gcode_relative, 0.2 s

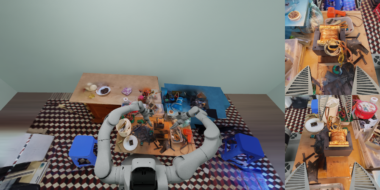R 501 -321 299, 4 57 -82, 100 -9 -2, 119. L 539 -116 276, -5 -45 -89, -100 8 2, 113. Camera -69 18 1460, 65 -2 -76, -1 -100 2

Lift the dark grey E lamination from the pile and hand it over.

T1 G91 G1 X0.0 Y0.0 Z0.0 A0.0 B0.0 C0.0 S120.0
T2 G91 G1 X-2.0 Y20.9 Z-13.0 A0.5 B0.0 C1.2 S114.0
